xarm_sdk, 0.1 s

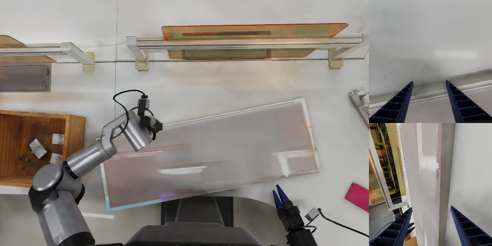R 89 -335 66, 85 18 -50, -49 -10 -86, 71. L 353 191 26, 15 0 -99, -1 -100 0, 61. Camera 304 3 1011, 6 4 -100, 0 -100 -4
right.set_servo_cartesian([88.7, -334.7, 66.2, -120.2, 0.0, -78.1])
right.set_gripper_position(588)
left.set_servo_cartesian([353.3, 190.5, 26.2, 180.0, -8.9, -0.4])
left.set_gripper_position(500)

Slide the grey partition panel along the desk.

right.set_servo_cartesian([88.8, -334.8, 66.3, -120.2, 0.0, -78.0])
right.set_gripper_position(593)
left.set_servo_cartesian([353.0, 190.4, 23.0, 180.0, -7.7, -0.4])
left.set_gripper_position(508)
